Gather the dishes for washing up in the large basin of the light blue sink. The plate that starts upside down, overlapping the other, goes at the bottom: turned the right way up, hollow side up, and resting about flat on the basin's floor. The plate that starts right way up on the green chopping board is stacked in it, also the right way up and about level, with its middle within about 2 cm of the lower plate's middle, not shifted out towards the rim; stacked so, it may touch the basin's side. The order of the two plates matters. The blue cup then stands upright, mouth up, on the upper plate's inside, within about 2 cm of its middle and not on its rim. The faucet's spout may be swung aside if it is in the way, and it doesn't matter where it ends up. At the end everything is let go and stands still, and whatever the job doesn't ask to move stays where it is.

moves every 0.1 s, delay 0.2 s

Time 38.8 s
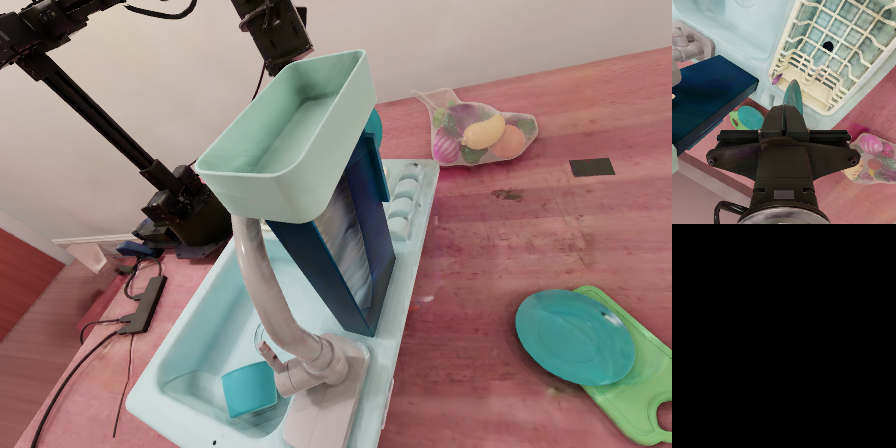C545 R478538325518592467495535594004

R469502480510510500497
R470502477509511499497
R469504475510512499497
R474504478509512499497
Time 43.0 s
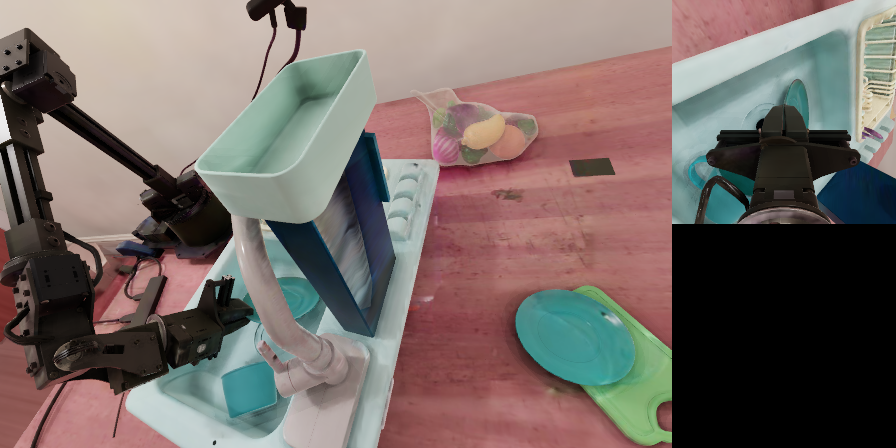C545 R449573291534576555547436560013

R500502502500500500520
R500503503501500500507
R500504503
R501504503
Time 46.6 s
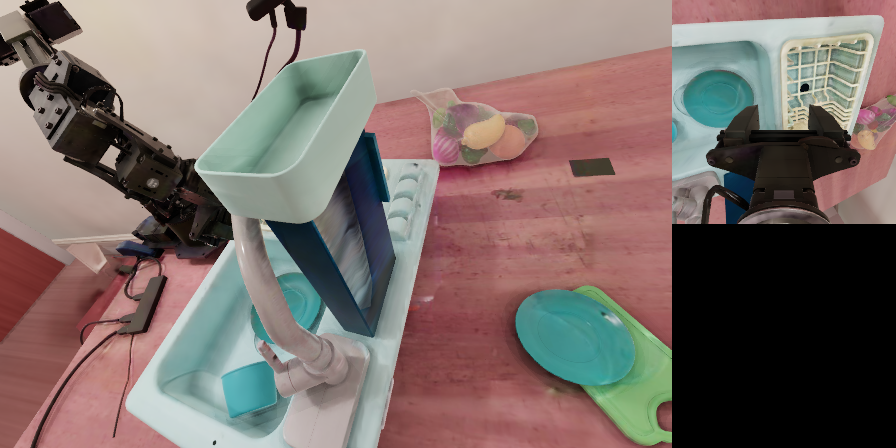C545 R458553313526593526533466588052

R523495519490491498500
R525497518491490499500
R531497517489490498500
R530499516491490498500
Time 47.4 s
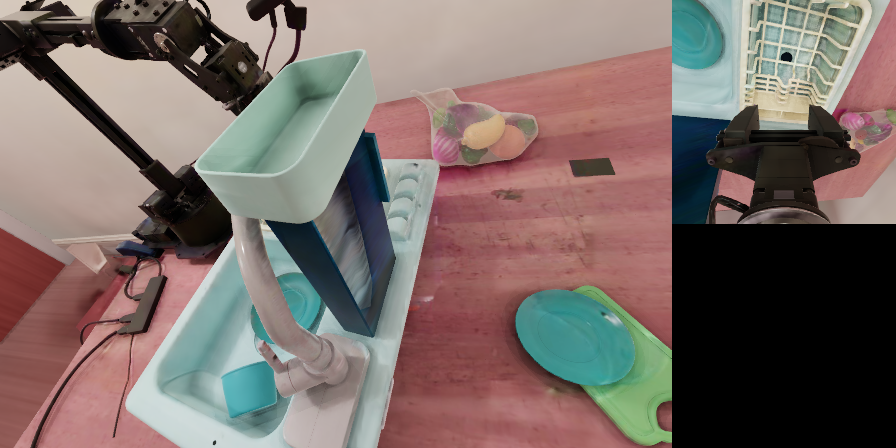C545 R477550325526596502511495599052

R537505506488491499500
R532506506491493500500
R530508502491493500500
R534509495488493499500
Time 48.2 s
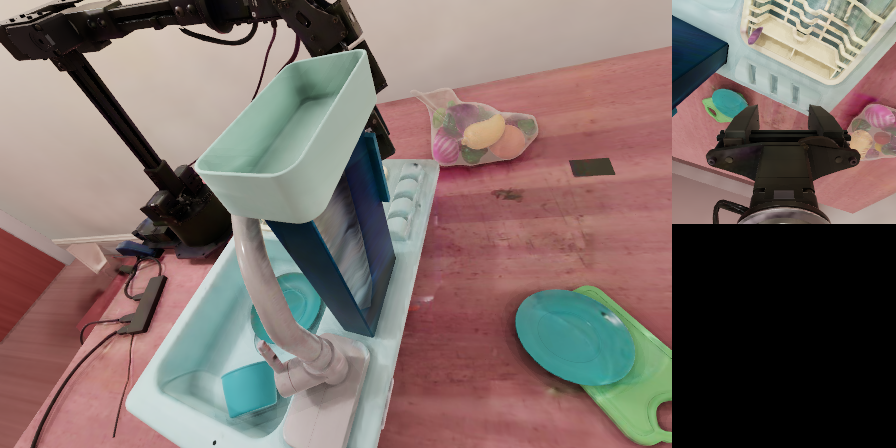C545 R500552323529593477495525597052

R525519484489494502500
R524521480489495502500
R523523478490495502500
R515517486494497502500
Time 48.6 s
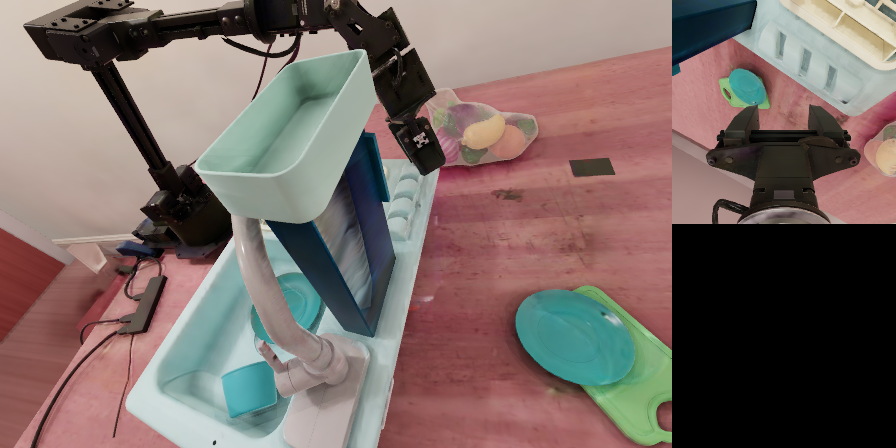C545 R510556316531588465490540591052

R513520486493497503500
R516524479490495503500
R518530476490494504500
R515534476490494505500
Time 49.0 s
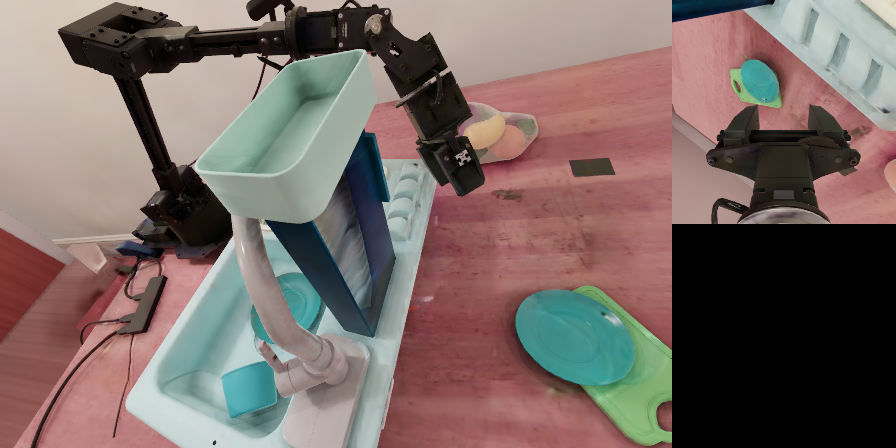C545 R516561310532584456484551585052

R514532477490494504500
R513532479491494504500
R508524486495496503500
R506521488495496503500
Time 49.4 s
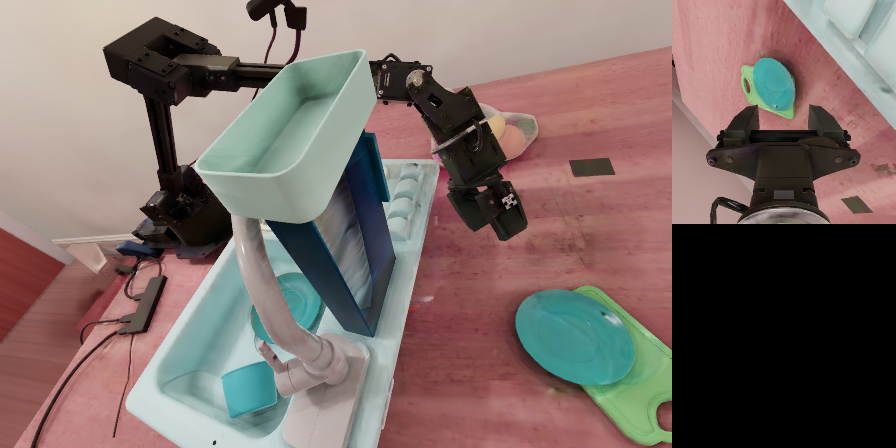C545 R523572300532577444475563573052

R507519488494495503500
R506519490494495502500
R504518491495496502500
R503516493497497502500
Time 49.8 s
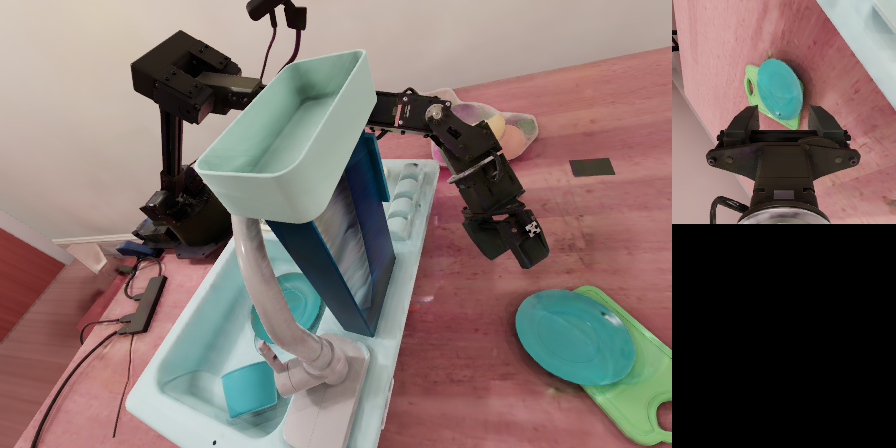C545 R526578295533572439469569566052

R503512495498498501500
R503511496
R503511497501499501500
R502512496
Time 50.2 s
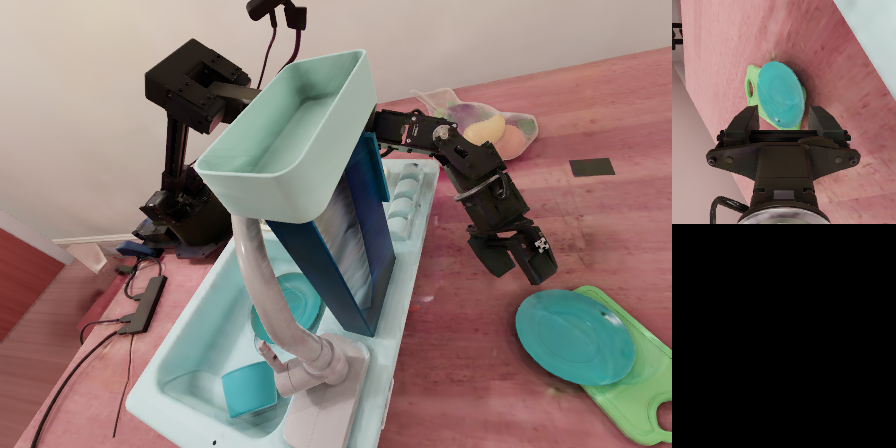C545 R526581293533571437467571562052

R502513496
R502512496502500501500
R501510498
R500508499
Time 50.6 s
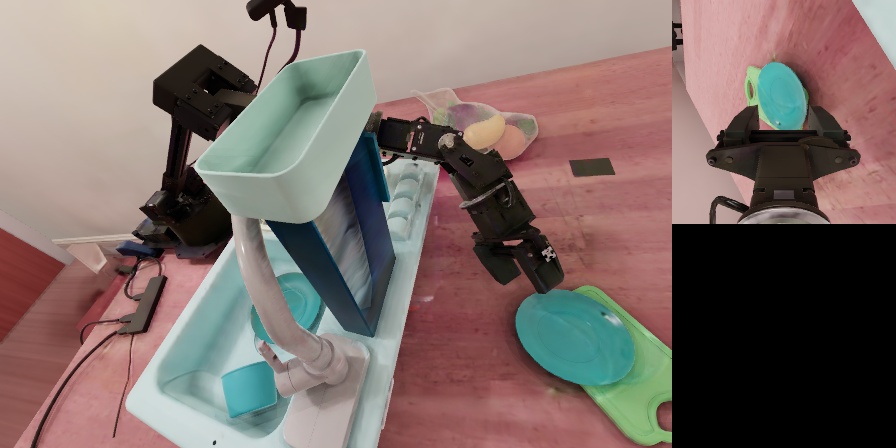C545 R528582291533570437466571561052

R499508500
R500507501
R500507501
R500507500
R500506501
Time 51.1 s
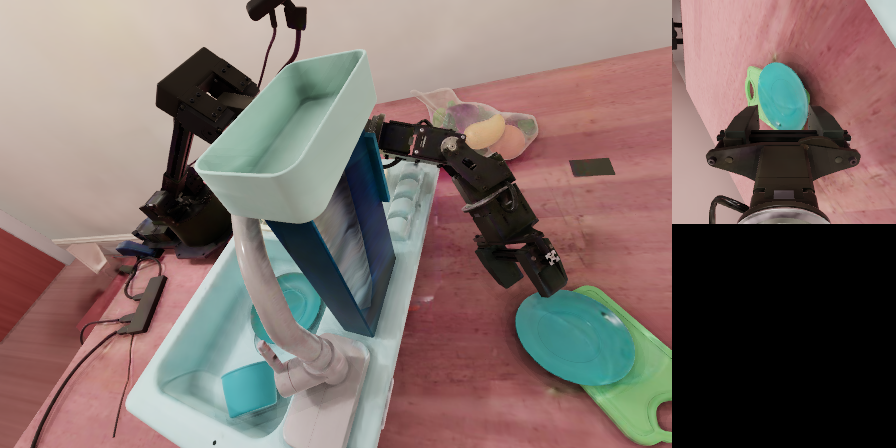C545 R528583291533570437466571562052

R500502500
hold
hold
R502506498
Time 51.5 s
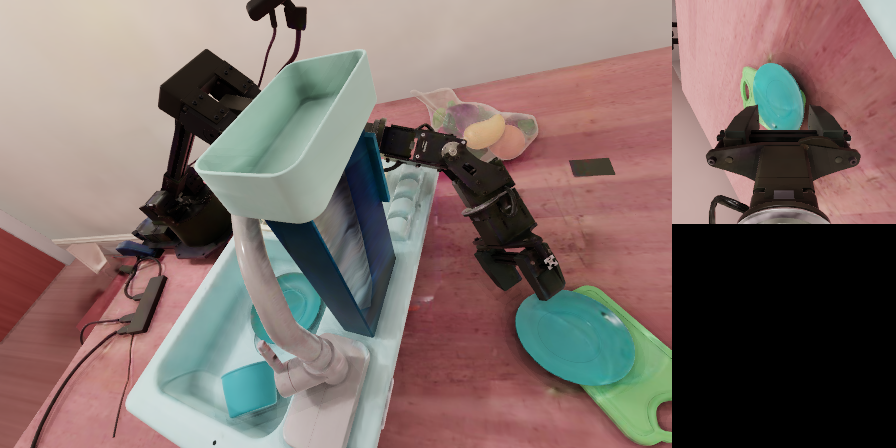C545 R528584291533571438466571562052

R504512496500499499500
R502511497
R501509496
R503506494
R502504496
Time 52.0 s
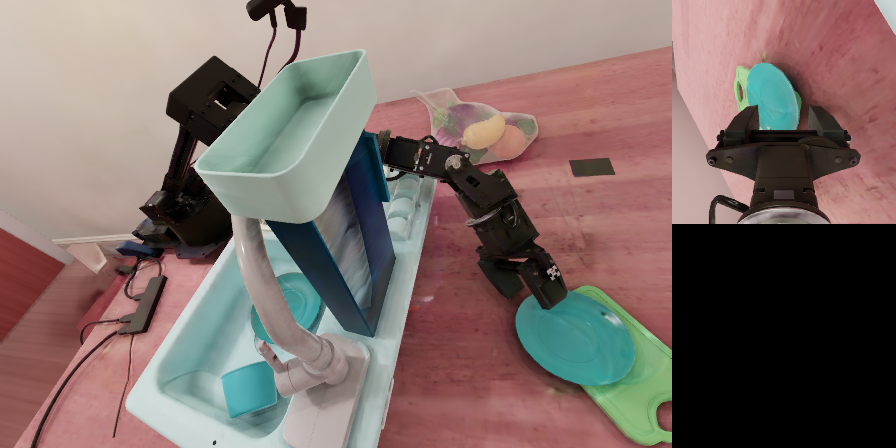C545 R529588289534571438466570562052

R501503496
R503501495
R503501494
R501501494
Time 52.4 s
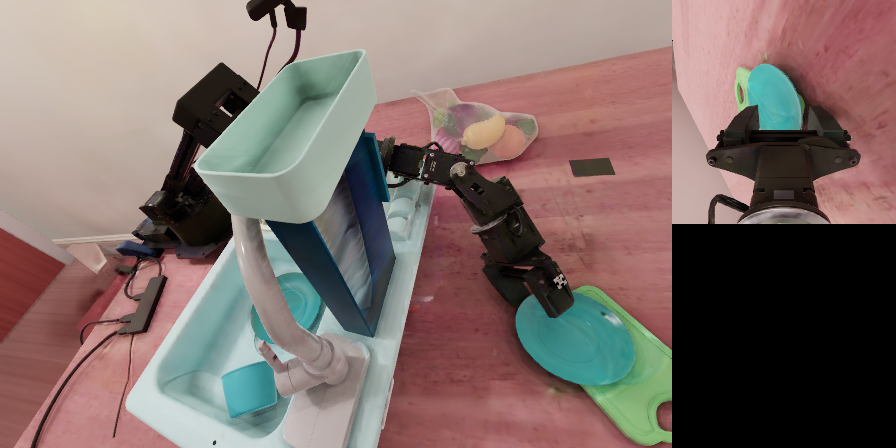C545 R530589288535571438466571562052

R502501493
R502500495
R499501497
R498502499
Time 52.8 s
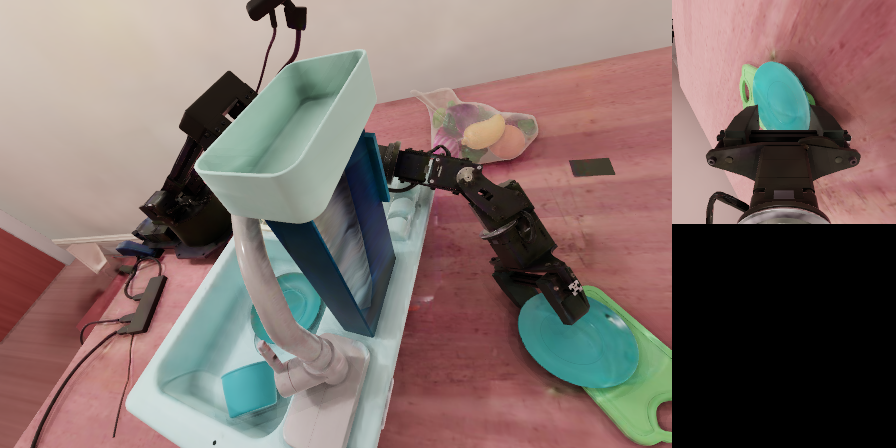C545 R532588286536570438466571561052

hold
R498501499
R498500499
hold
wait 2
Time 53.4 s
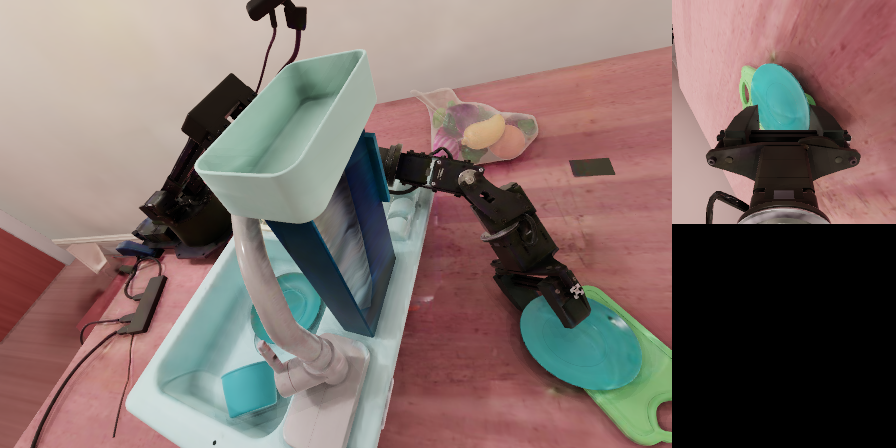C545 R532589285536570438466571561052

hold
R500500500500500501460
R500499500500500501460
R501500500500500500461
R501501500500500500480
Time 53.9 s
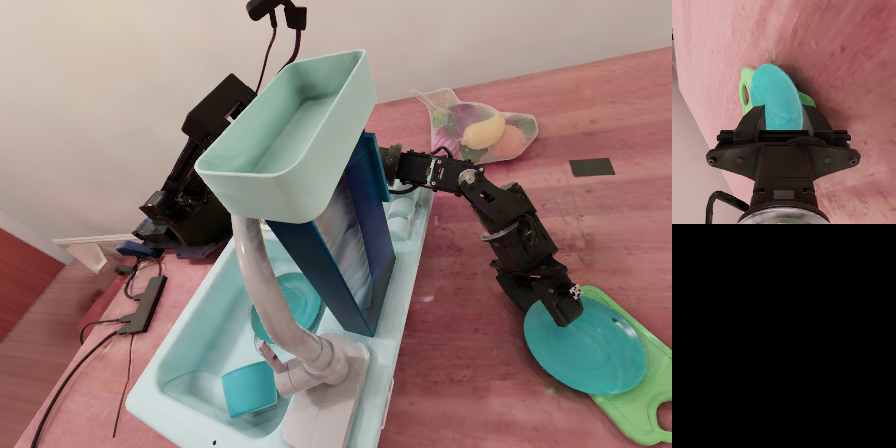C545 R531588285535570438466571561020

R501498499
R501495499
R501492498
R501490498500500499500
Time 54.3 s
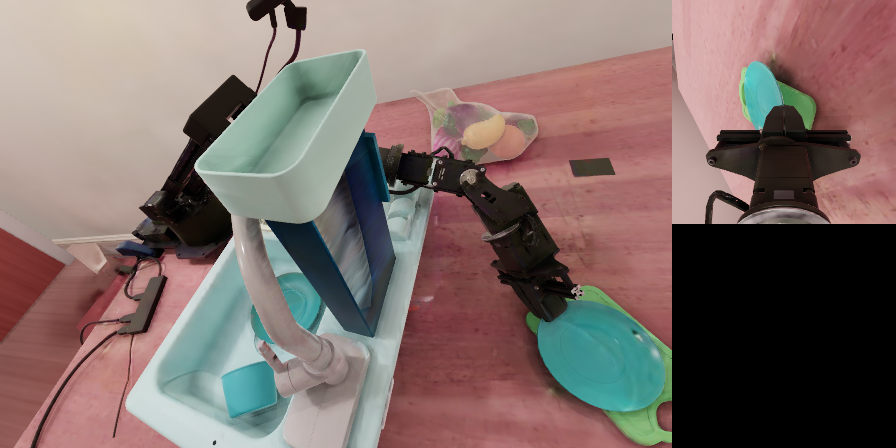C545 R532589285535571438465571562002

R502486499
R501485499
R501480499
R501473499
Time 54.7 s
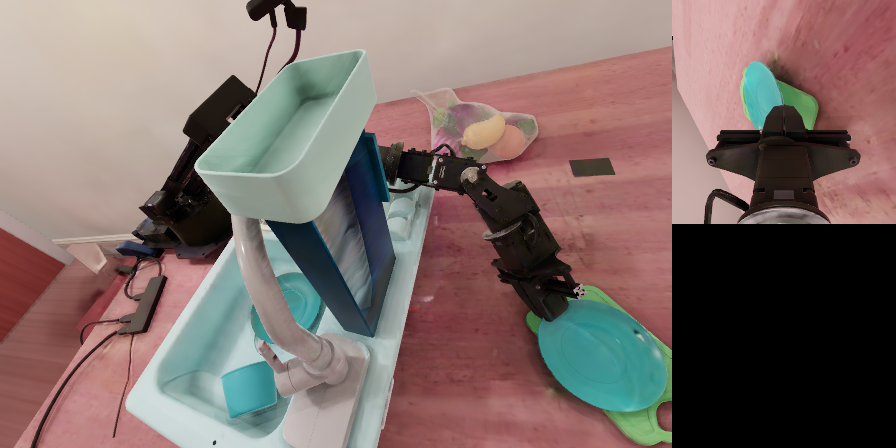C545 R531588285533572439464570562002

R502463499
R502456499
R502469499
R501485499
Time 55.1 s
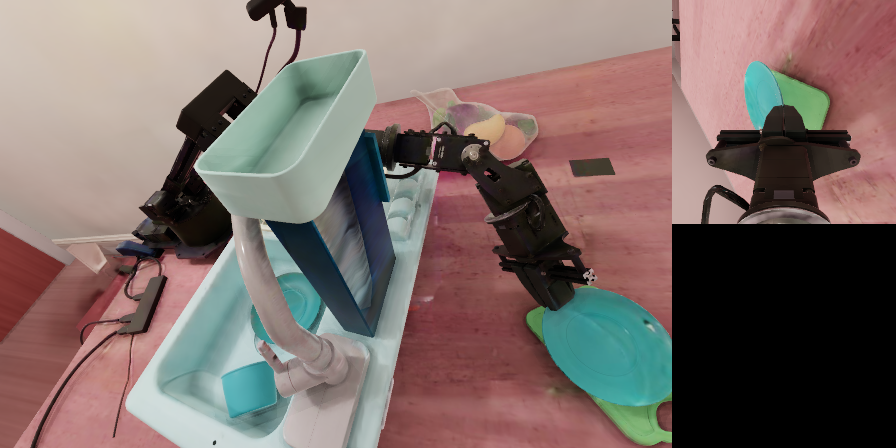C545 R531578285533572439463569562002

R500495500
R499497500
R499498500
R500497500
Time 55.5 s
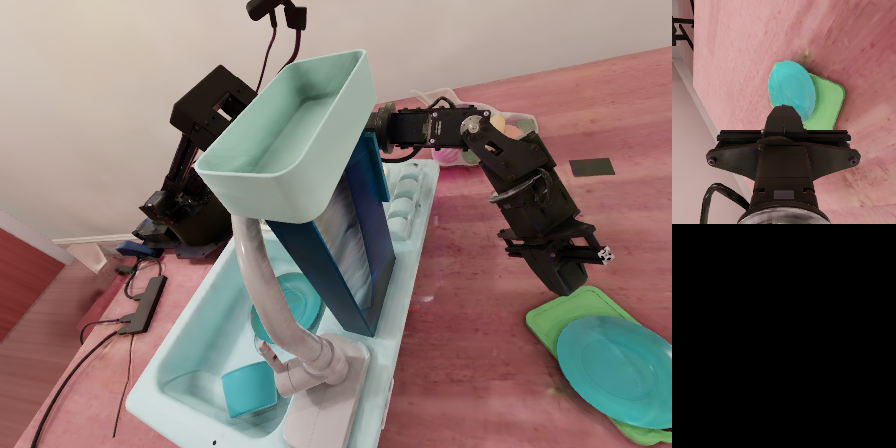C545 R532574285534571438465570562000

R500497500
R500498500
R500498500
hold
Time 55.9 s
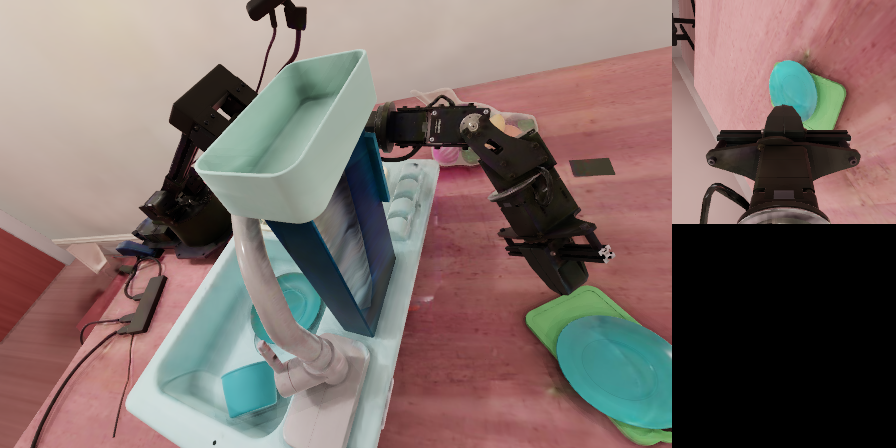C545 R532573285534571438465571562000

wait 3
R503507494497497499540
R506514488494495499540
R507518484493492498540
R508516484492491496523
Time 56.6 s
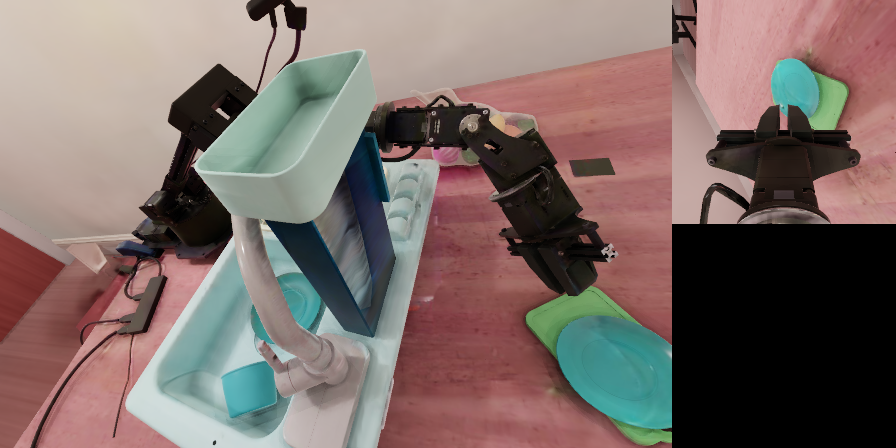C545 R533572283538568438466573560030

R505519487494493498510
R504518491496494499500
R505516494496495499500
R504514495496495500500
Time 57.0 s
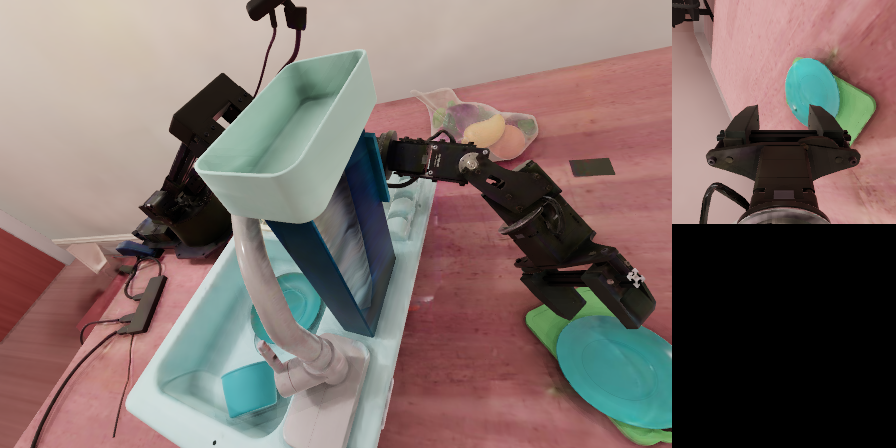C545 R536576278548560436465580549052

R503513495498495500500
R502511495498496500500
R502510496498497499500
R503511497497496499500
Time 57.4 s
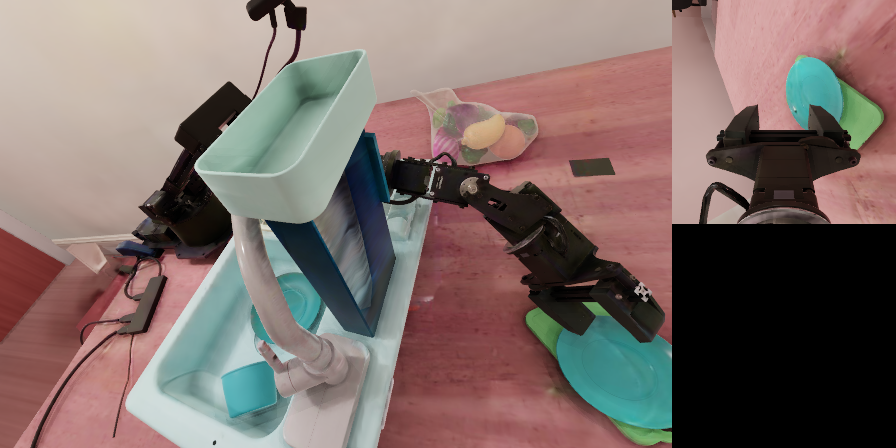C545 R538579276553557437464582544052

R503511497497496500500
R501510499
R500508500
R500505500
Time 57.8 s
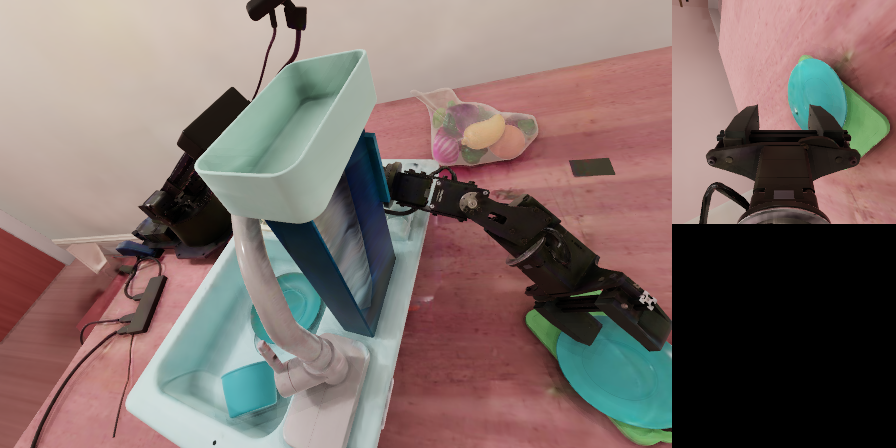C545 R539581275557554438464584540052

R500504500
R500505500
R500505500
R500503500
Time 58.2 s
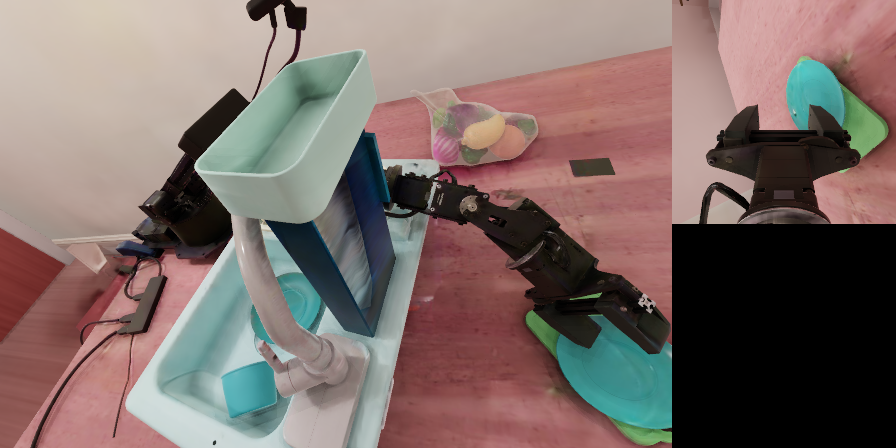C545 R539581274557553438463585539052

hold
hold
hold
hold
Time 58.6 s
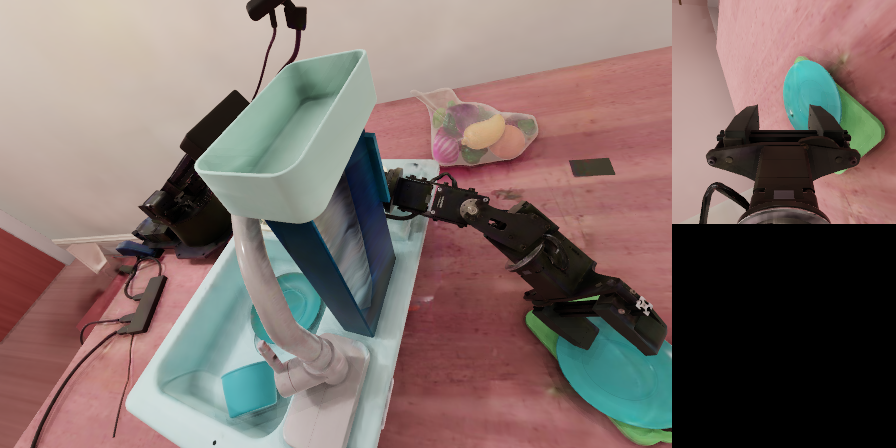C545 R539582274557554438463584539052

hold
R498505502503500501500
R497510504506501502500
R495512505507501504500
R495511506507501505500
R496509504504501504500
R498506505503500503500
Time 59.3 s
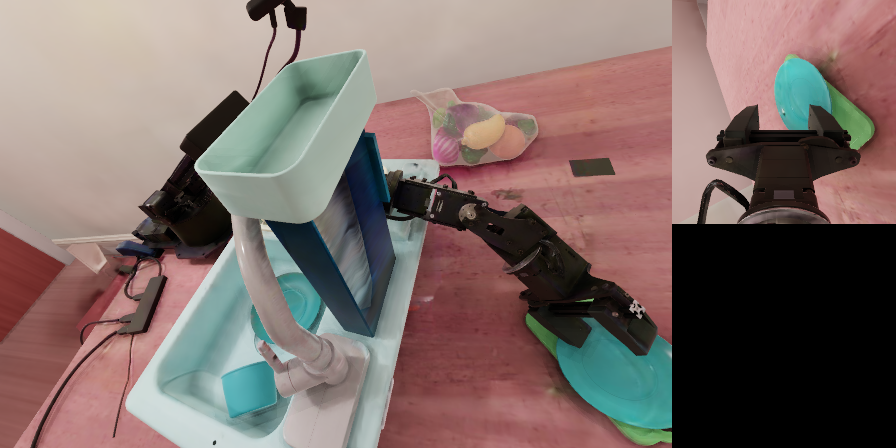C545 R538585276556558441460581543052

R499505508503500503500
R499506509503500503500
R500505511503500503500
R500504509503500503500
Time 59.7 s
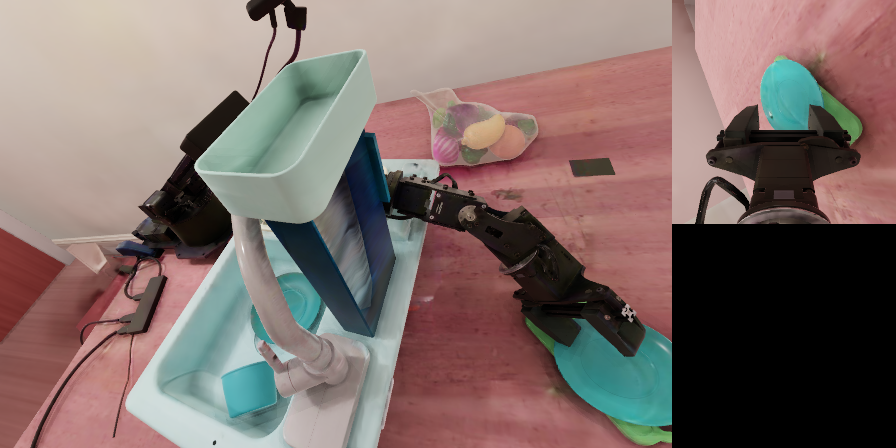C545 R537586276554562443458579545052

R500502510502503502500
R500501511500505502500
R501501510500503502500
R503501510
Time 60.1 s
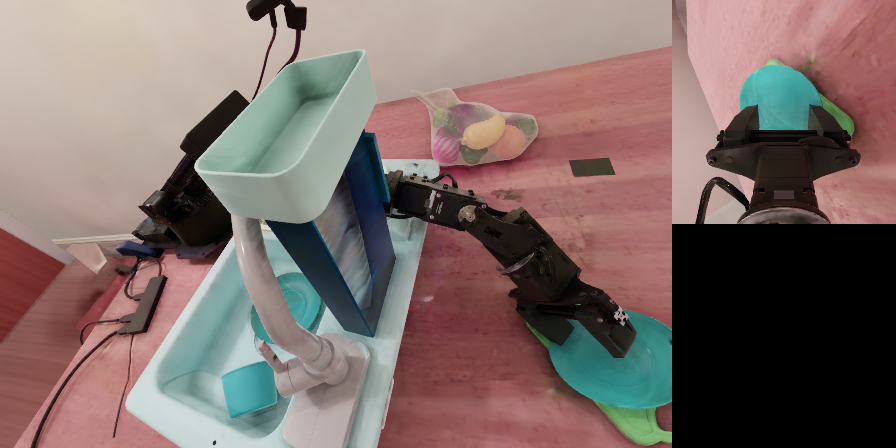C545 R536587277550564442459576550052

R503501508
R502503507
R502502507
R502502507
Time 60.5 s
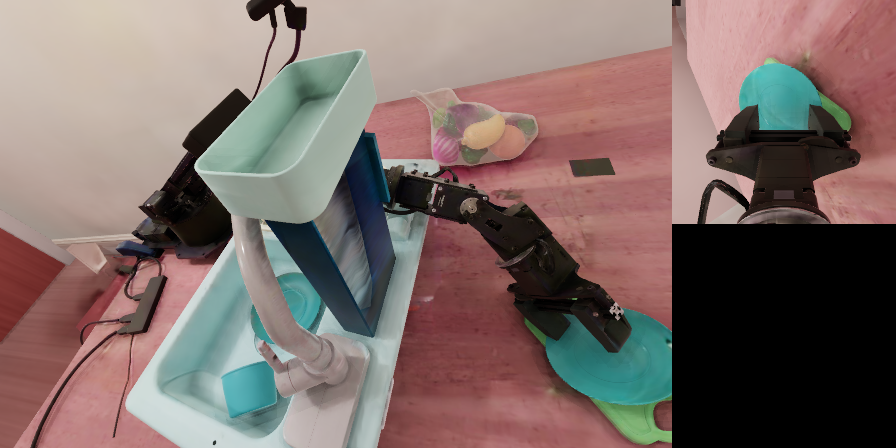C545 R536588278548565441459576550052

R502502505
R501502504
R501501503
hold
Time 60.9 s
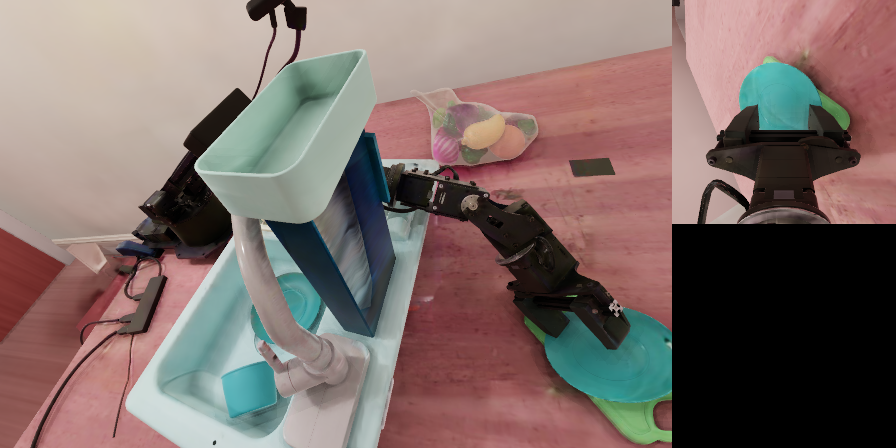C545 R536587279548565442458576550052

hold
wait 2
R499499502498504499500
R498497504497509499500
R498497507497509500500
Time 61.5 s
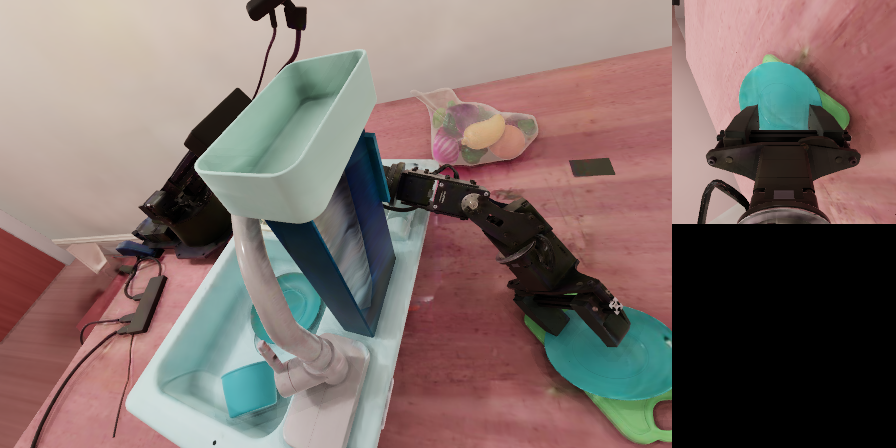C545 R536587279548565441460576551052

R498497508498508499500
R497499505498507500500
R497497503499506500500
R497497503499505499500
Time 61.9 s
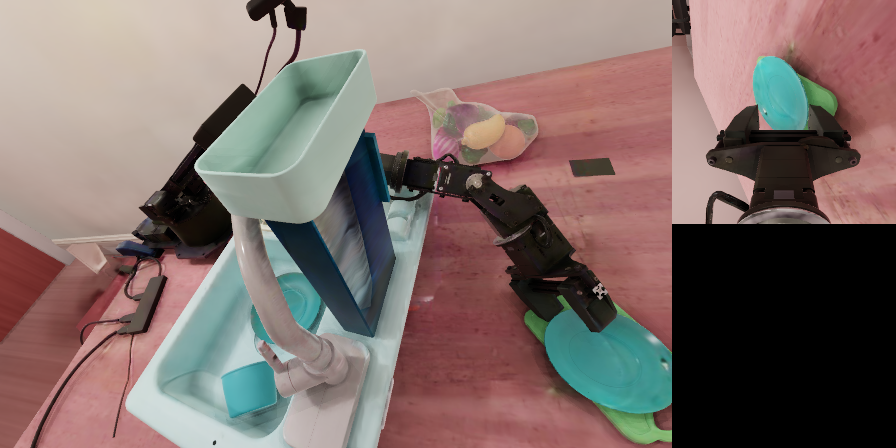C545 R535588283539564434467577555053

R497497500499504499500
R500496499
R499497497
R499497496
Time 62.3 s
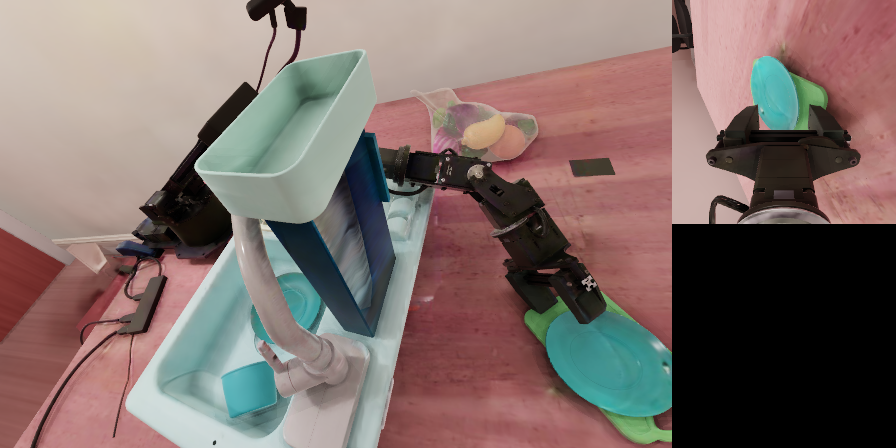C545 R535588285537563432470577556053

R499497496
R498497496
R499497497
R500497497
R499498498
R499499498
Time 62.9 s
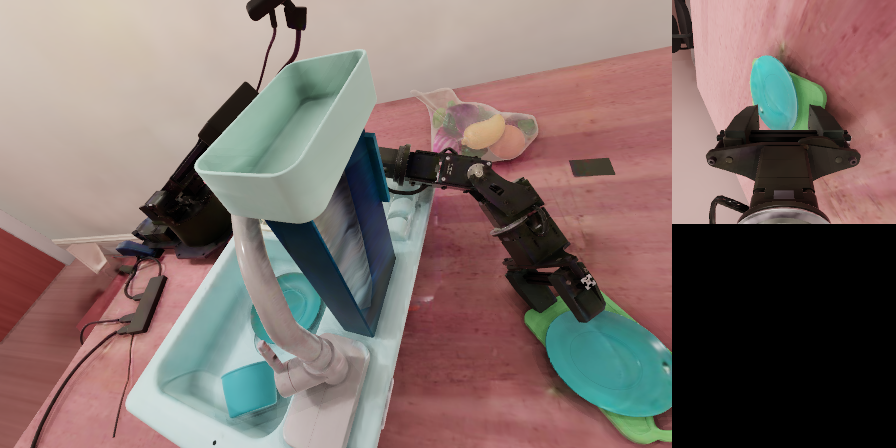C545 R535588285536563432470577556053

R500498499
hold
R497495497503497501460
R494492494506495502460
R491494496509492504474
R490490496510489504493
R492493496510488504500
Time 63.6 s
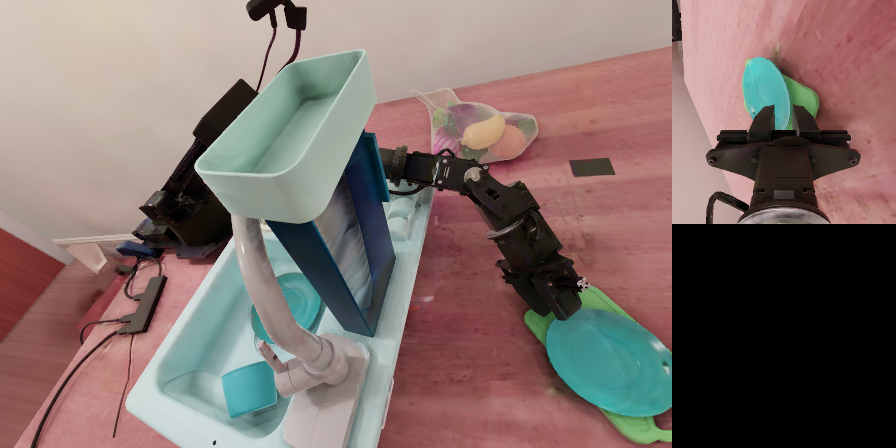C545 R533589285536569437461573557017

R494499496510488504500
R497504495506494501500
R498505493
R500505495
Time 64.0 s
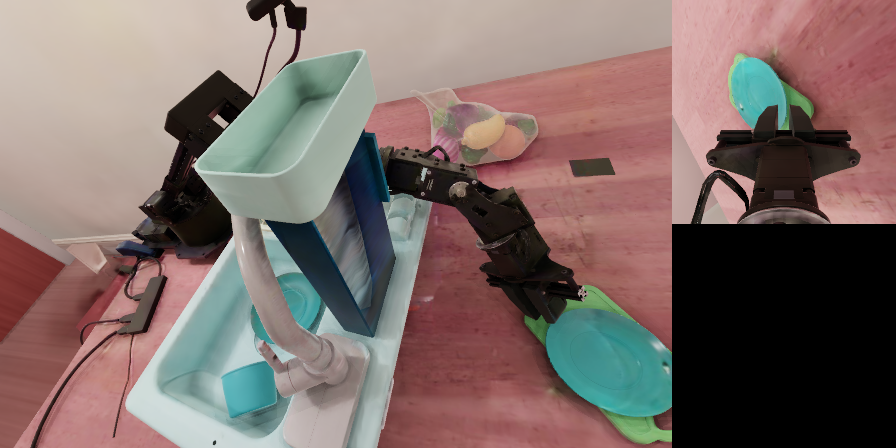C545 R530589284540579454446561558014

R501507497
R501507497
R500506497
R500504497
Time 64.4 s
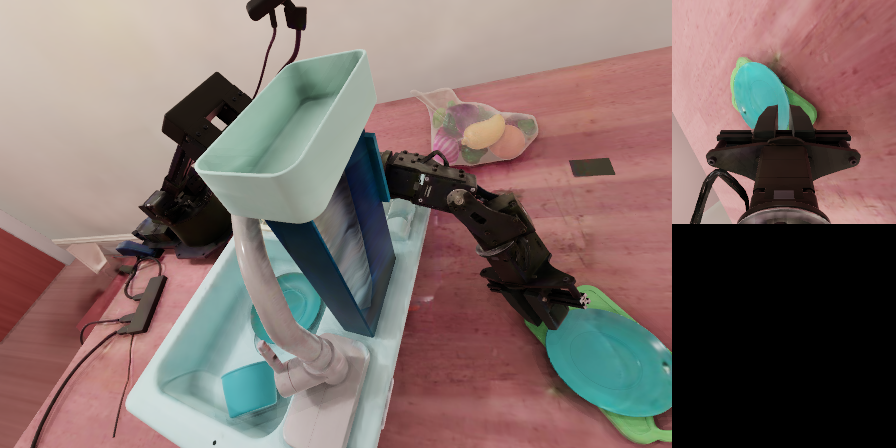C545 R530588284541578453447562558014

R500503497
R500501497
R501500498
R501500498
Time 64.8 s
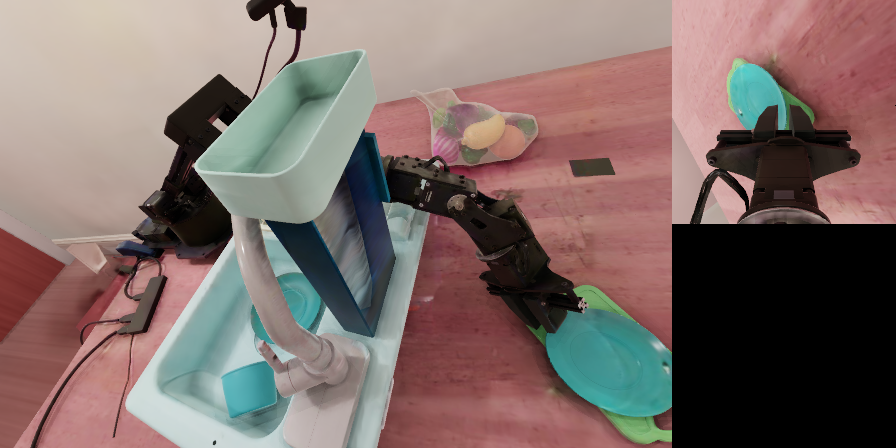C545 R530590283541579454447562558014

hold
hold
hold
hold
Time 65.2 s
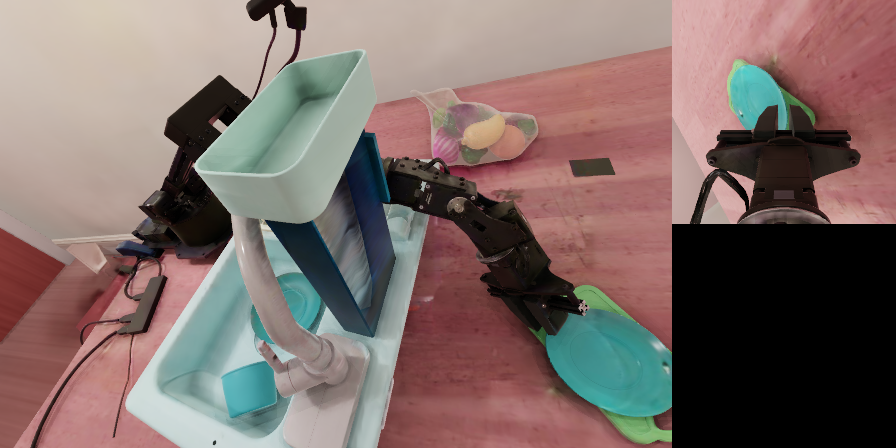C545 R530590283541579454447562558014

hold
R501503499
R502506498500500501500
R501507498
R501506498
R503505497
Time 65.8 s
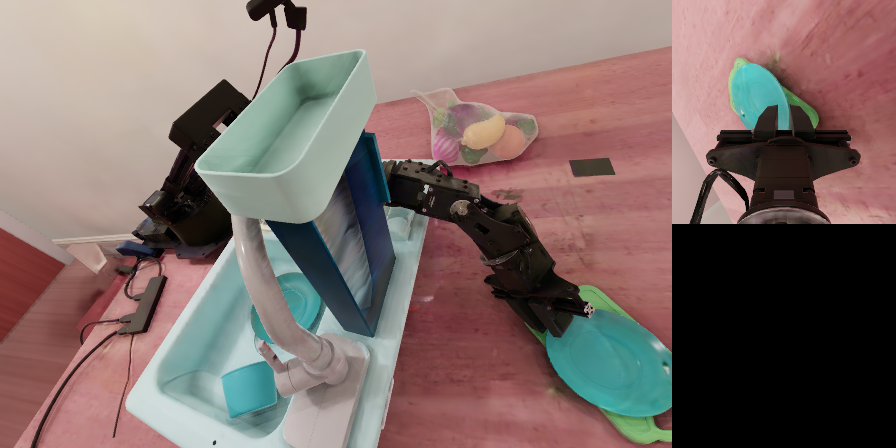C545 R531591282542578454448563558014

R502503498
R501504498
R501503498
R500503498
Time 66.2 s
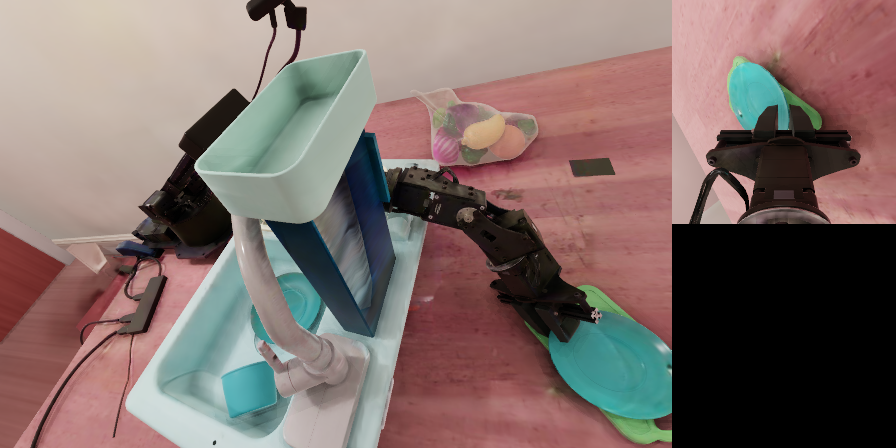C545 R533592281543577454448563557014

R499502500
R498501500
R498502500
R498502500
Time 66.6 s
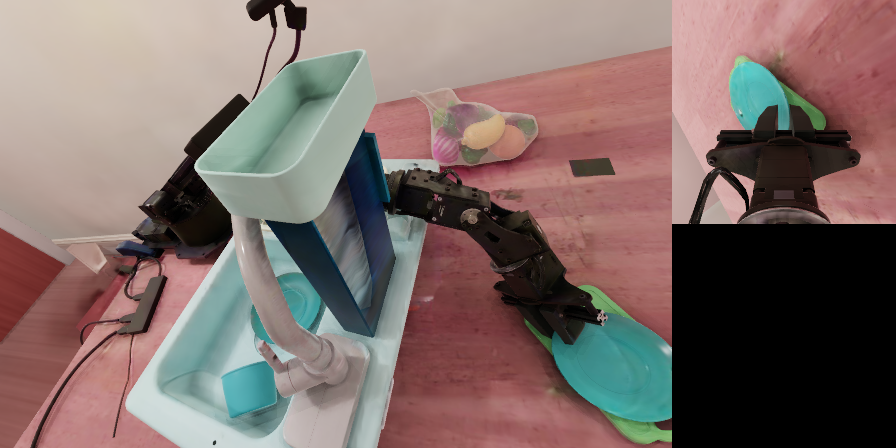C545 R533592281543577453448563557014

R498502500
R499502500
hold
R499501500500500501492
R499501500500500501492
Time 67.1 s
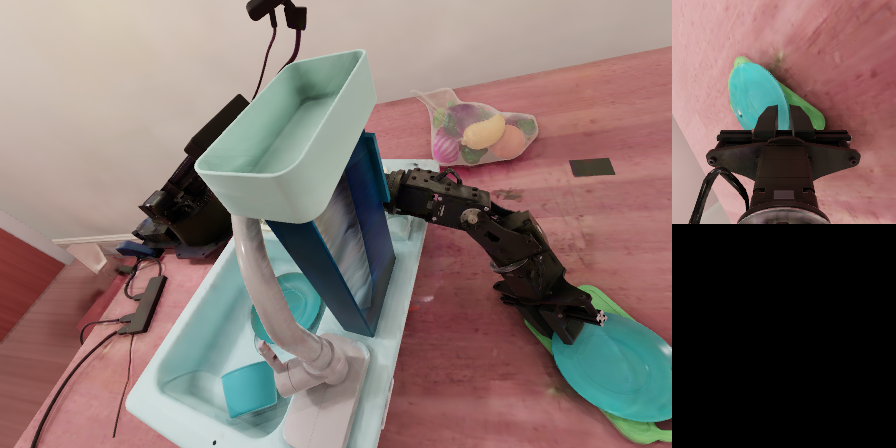C545 R533592281542578453448563558014

hold
hold
hold
hold
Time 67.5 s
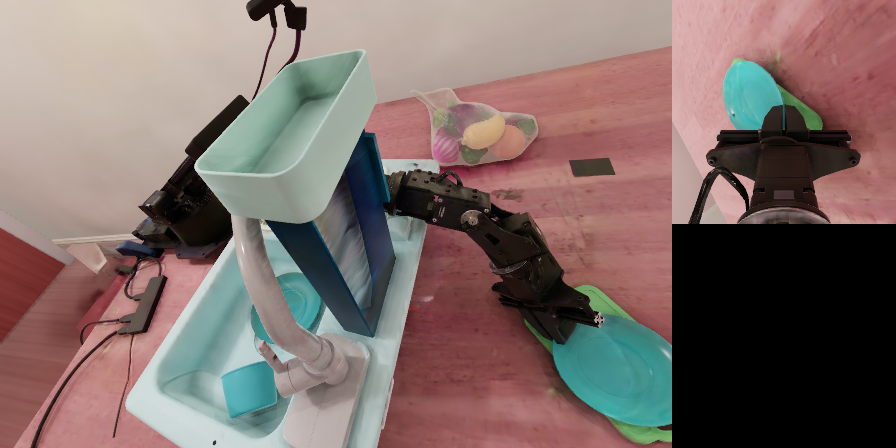C545 R533593281541578454447562558004

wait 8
R502496500498500498496
R503491501495499496500
R504489502493499495500
R505488505493498495497
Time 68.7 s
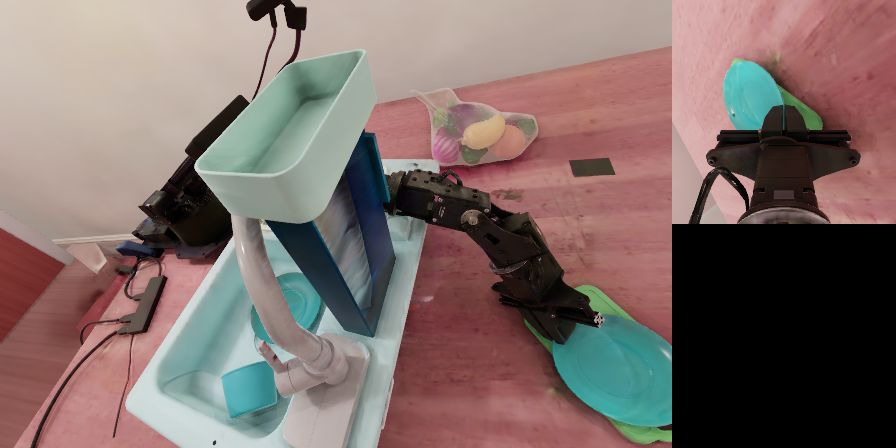C545 R533593281543577453449564558004

R505487505493498495497
R504483504493498494497
R504481507497498496497
R503480509
